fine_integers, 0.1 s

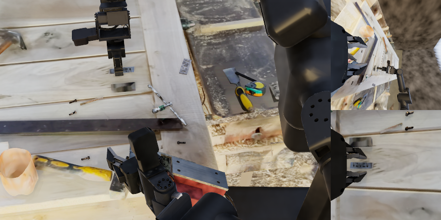R 488 -327 8, -1 0 -100, 14 -99 0, 41. L 419 182 276, 47 -81 -34, -86 -50 0, 51. Camera 317 806 1173, 1 -63 -77, -100 -1 0
48805,-32724,802,-31324,-2217,163,4137,41902,18174,27611,18982,-10940,13304,5050

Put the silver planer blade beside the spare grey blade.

47623,-32803,5357,-31204,-3466,30,4118,41902,18175,27621,18984,-10937,13304,5130
